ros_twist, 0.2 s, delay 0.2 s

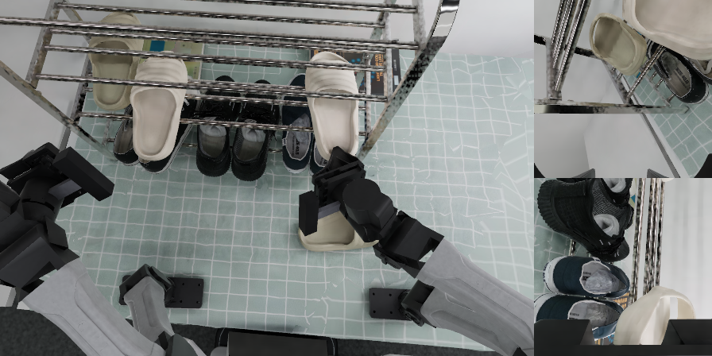R 291 -87 233, 78 45 -44, 45 8 89, 18. L 213 462 313, 84 19 -51, -38 -45 -80, 54. Camera 23 48 915, 30 1 -96, 5 -100 0

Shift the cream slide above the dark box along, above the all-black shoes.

right_twist: {linear: {x: -0.028, y: 0.211, z: 0.008}, angular: {x: -0.03, y: -0.02, z: -0.10}}
right_gripper: {position: 0.004}
left_twist: {linear: {x: 0.000, y: 0.000, z: 0.000}, angular: {x: 0.00, y: 0.00, z: 0.00}}
left_gripper: {position: 0.054}
